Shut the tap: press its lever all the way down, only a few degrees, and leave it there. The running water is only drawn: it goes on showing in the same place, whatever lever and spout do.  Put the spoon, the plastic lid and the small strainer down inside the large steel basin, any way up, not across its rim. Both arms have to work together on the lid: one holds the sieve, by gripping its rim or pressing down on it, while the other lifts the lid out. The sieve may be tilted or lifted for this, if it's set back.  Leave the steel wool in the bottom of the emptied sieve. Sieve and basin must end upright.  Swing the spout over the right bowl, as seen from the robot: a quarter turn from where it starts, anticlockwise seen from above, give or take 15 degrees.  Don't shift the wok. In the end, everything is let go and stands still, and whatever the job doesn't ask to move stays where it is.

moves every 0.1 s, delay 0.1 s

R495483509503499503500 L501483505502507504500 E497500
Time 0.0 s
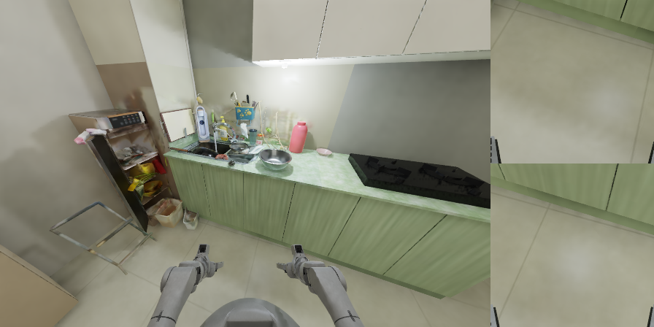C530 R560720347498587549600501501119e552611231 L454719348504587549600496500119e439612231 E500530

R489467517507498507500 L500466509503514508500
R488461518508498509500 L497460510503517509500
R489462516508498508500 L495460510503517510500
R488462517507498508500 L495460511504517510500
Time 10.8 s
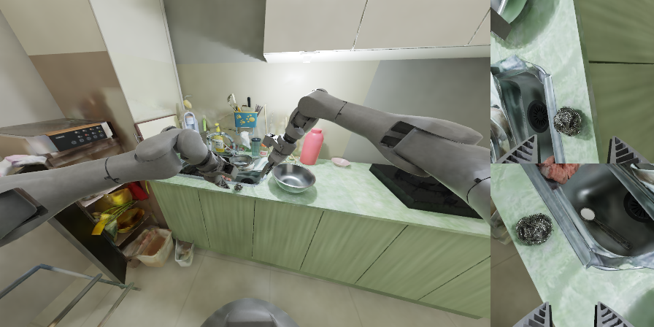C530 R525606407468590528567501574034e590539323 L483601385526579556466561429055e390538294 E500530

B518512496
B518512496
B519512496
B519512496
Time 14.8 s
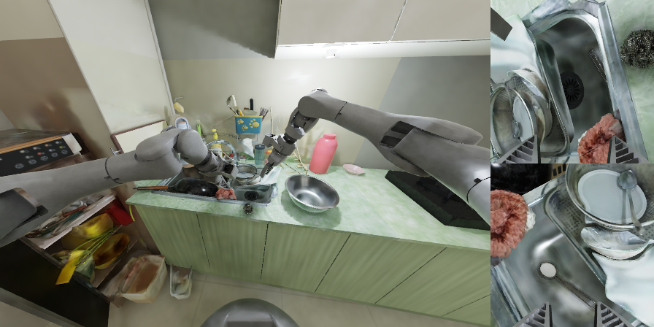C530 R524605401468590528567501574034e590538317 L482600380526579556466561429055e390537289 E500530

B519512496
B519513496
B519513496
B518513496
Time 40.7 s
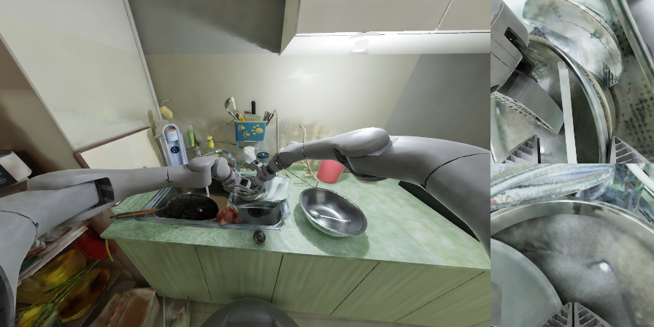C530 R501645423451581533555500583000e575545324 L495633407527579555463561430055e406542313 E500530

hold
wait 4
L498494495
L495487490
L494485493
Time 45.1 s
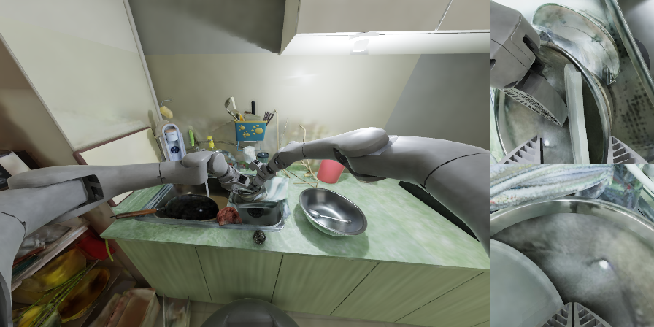C530 R502645423452581533556500583000e575545324 L494626404527579555463561430050e403539311 E500530

L500500500500500500490
L500500501500500500490
L500500501500500500490
L500500500500500500490
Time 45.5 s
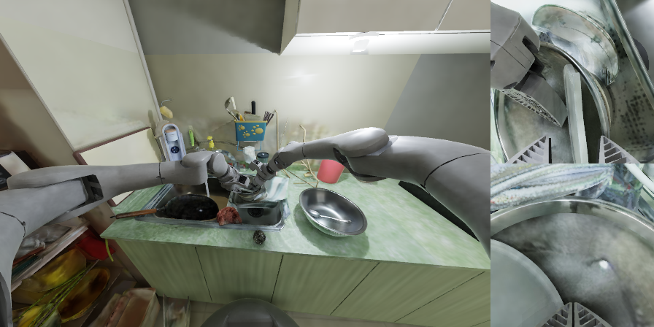C530 R502645423452581533556500583000e575545324 L494626404527579555463561430035e403539311 E500530

L500500500500500500490
L500500500500500500490
L500500500500500500490
L500500500500500500490
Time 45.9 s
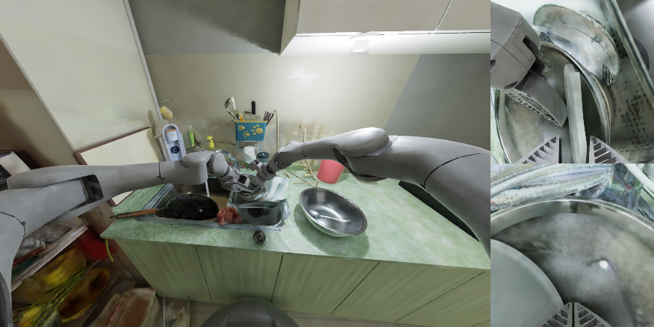C530 R502645423452581533556500583000e575545324 L494626404527579555463561430018e403539311 E500530

L500500500500500500492
L500500500500500500494
L500500500500500500495
L500501500500500500495
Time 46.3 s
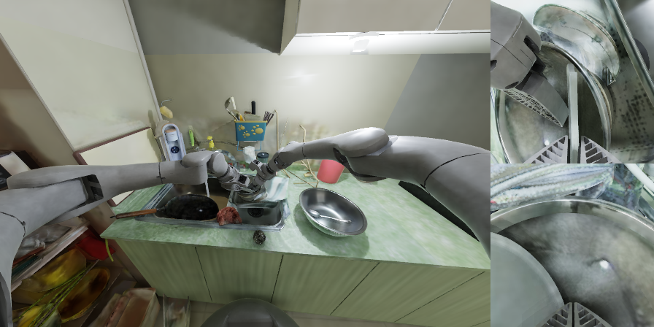C530 R501645423452581533555500583000e575545324 L494626404527579555463561430006e403539311 E500530

L500501500500500500495
L500501500500500500495
L500501500500500500505
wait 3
R501500501
R501500502
R501501502
R502501503
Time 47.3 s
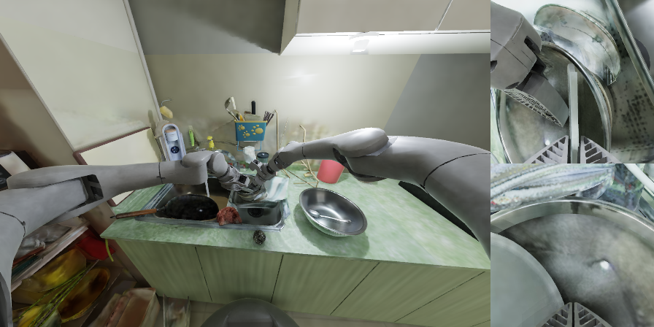C530 R501645423451581532555500583000e575545324 L494626404527579555463561430006e403539311 E500530

R502500503
R502500503
R503500503
R503501504
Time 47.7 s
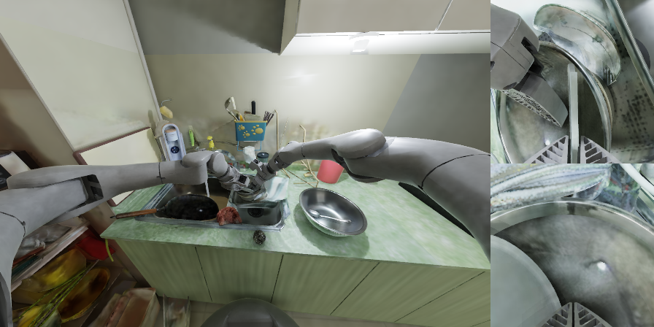C530 R502645424451581532555500583000e574546324 L494626404527579555463561430006e403539311 E500530

R502501503
R501502501
R501502501
R501503501
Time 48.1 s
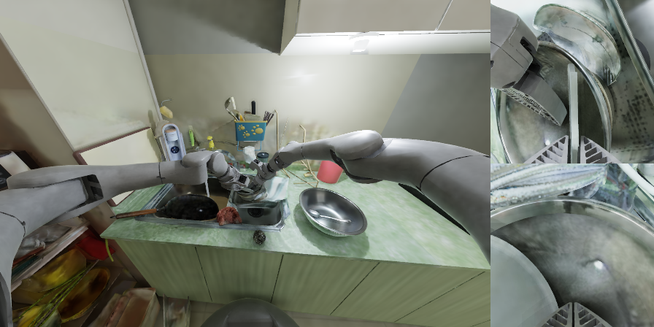C530 R502646424451581532556500583000e573547324 L494626404527579555463561430006e403539311 E500530

R501503501
R501502502
R500500500
hold
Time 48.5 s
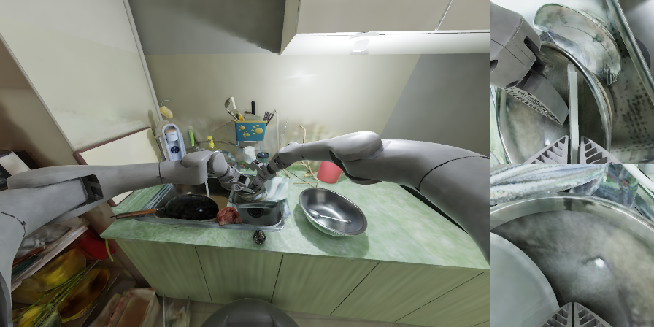C530 R502646424451581532556500583000e573547324 L494626404527579555463561430006e403539311 E500530

R501499500
R501498501
R501497502
R501498502
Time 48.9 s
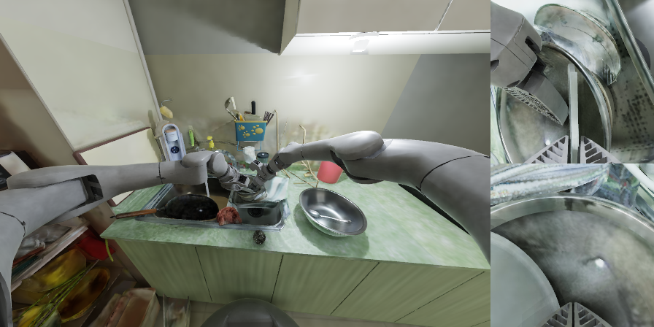C530 R502646424451581532555500583000e573547324 L494626404527579555463561430006e403539311 E500530

R501499501
R501501502
R502501502
R502501501
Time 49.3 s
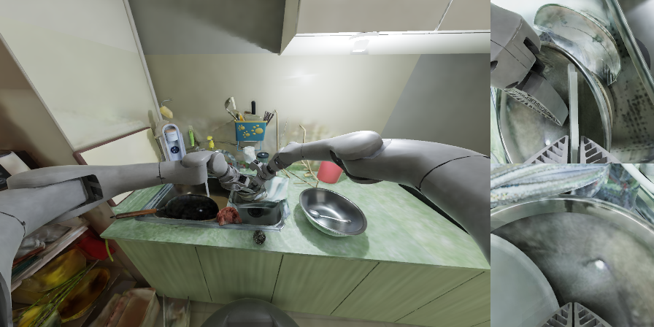C530 R502646424451581532555500583000e573547324 L494626404527579555463561430006e403539311 E500530

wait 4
R501502501
R501503501
R500503500
R500503500
R500503500
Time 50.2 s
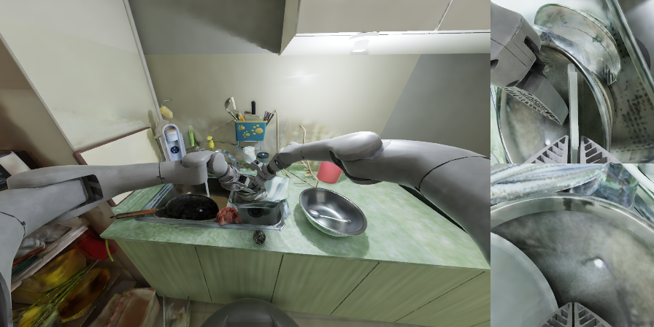C530 R502646424451581532555500583000e573547324 L494626404527579555463562430006e402539310 E500530

R500503500
R500503500
R500502500
R500502500
R500503500
R500502500
R500502500
R500502500 L496487491
R500502500 L491474481
R500502500 L493467471500502500500
R500502500 L496465467501503499500
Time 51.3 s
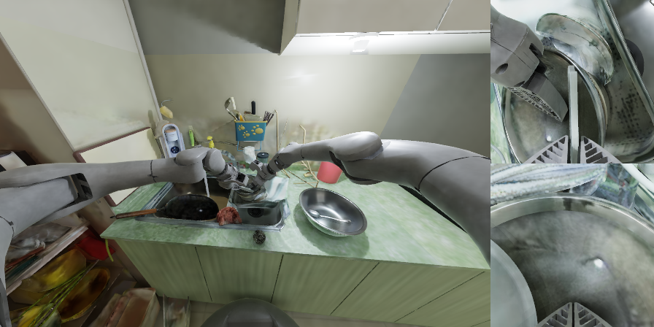C530 R502646425451581532555500583000e573547324 L492619399527579555462561431006e399536307 E500530

R500502500 L501465461502505498500
R500502500 L504466457502507498500
R500502500 L509466457503509497500
R500502500 L513465458503510497500
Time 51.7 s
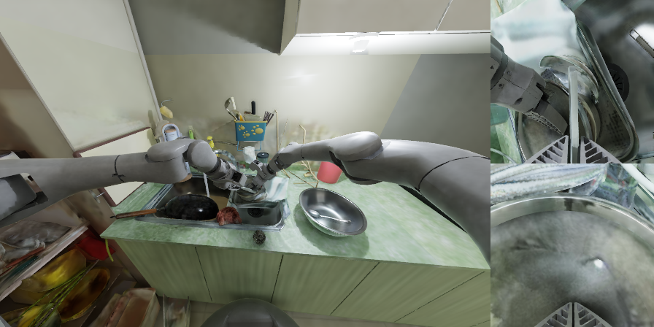C530 R502646425451581532555500583000e573547324 L494606381534577554458564435006e390530298 E500530

R500502500 L522465462504512496500
R500502500 L529464466505515496500
R500502500 L532465468505516495500
R500502499 L533464469505516495500
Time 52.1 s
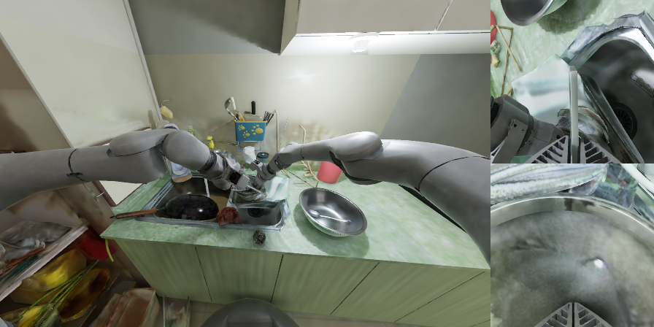C530 R502646425451581532555500583000e573547324 L504592365548572549450569447006e385526289 E500530

R500502499 L520479482503509497500
R500502500 L506492496502503499500
R500502500 L501497501
R500502499 L501497501
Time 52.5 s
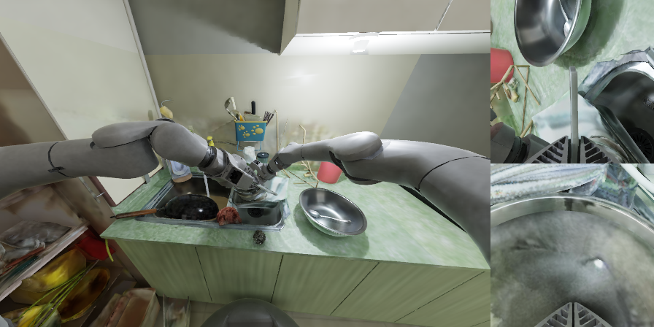C530 R502646425451581533555500583000e573547324 L510585359556569546447572455006e383524286 E500530

R500502499 L501497502
R500502499 L501498502
R500502499 L501498501
R500502499
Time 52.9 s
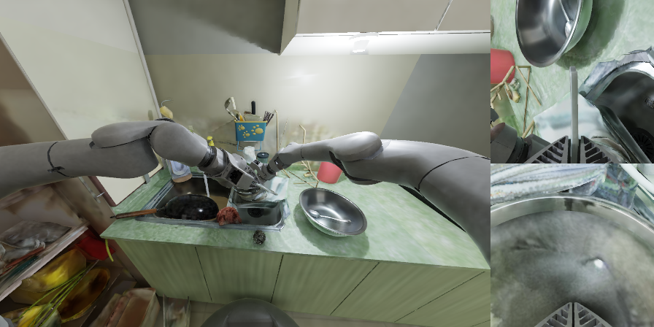C530 R502646425451581533555500583000e573548324 L510585359556569546447573456006e383524286 E500530

R500502499
R500502499
R500502499
R500502499 L505501501499500499500e502501504
R500502499 L517501503499501497500e506502514
R500502499 L533503505498503494500e513504526
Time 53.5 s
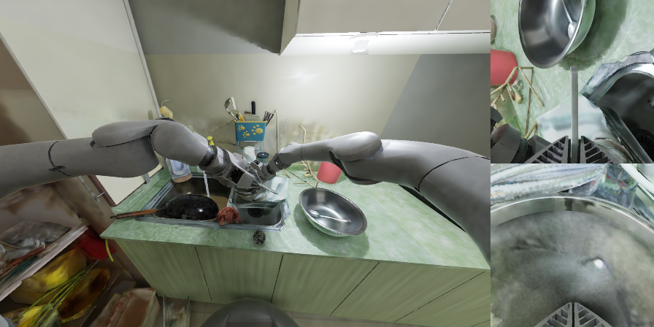C530 R502646425451581533555500583000e573548324 L512584359557568546448573456006e385524288 E500530

R500502499 L548504506497505493500e521504536
R500502499 L560508505497506492500e531504544
R500502499 L570513502497507493500e540503548
R500502499 L573520498498507495500e549500549
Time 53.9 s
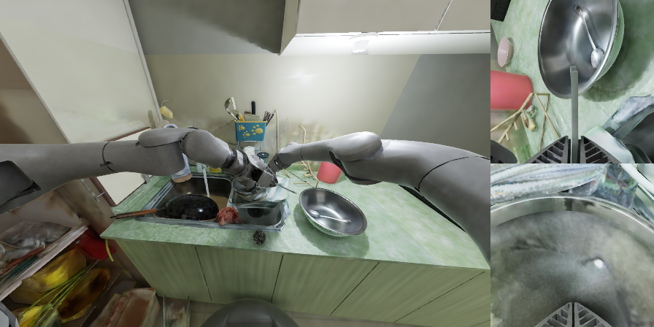C530 R502646425451581533555500583000e573548324 L532587362567563539453577456006e394525302 E500530

R500502499 L574527495499507496500e557498546
R500502499 L571533494501507499500e563496541
R500502499 L565538493503507501500e566494534
R500502499 L557540491505507502500e566493526
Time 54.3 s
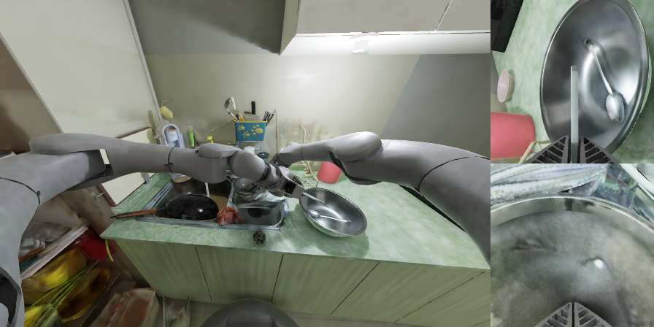C530 R502646425451581533555500583000e573548324 L561599360573560532453579460006e416524319 E500530

R500502499 L548539492506506504500e563492518
R500502499 L539535494507505504500e558493511
R500502499 L530529497508505504500e548494506
R500502499 L520521499507504503500e536496502
